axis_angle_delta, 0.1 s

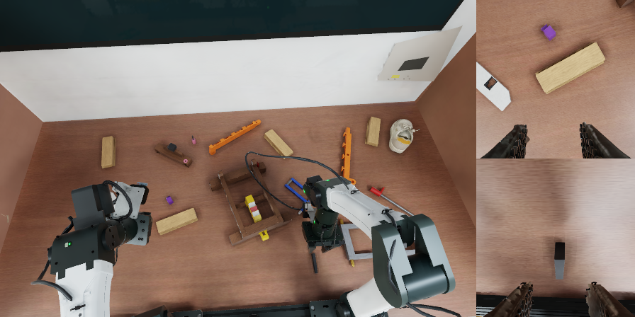R 173 -201 52, -42 3 -91, -3 -100 -2, 35. L 247 280 222, 42 -7 -91, -17 -98 0, 37. Camera 57 43 865, 48 -3 -88, -7 -100 -1

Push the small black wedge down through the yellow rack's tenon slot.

right position: -0.6 0.0 -1.3; rotation: -0.31 0.95 0.05 2.2; gripper: 3.4
left gripper: 3.7
